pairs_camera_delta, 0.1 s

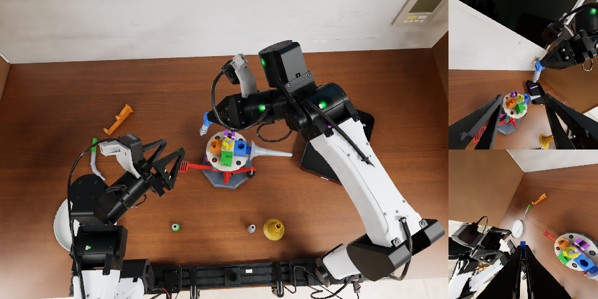R -21 -70 606, -82 8 57, 54 -24 80, 7. L -115 -1 620, 63 -67 38, 72 32 -62, 63. Camera 903, 0 -37 -93

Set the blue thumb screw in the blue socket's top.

R: position x=+36 y=-2 z=+32 rotation rx=+20.0 ry=+11.7 rz=-7.2 grip=-7 | L: position x=+40 y=+17 z=+40 rotation rx=-13.6 ry=+5.2 rz=+4.8 grip=+1
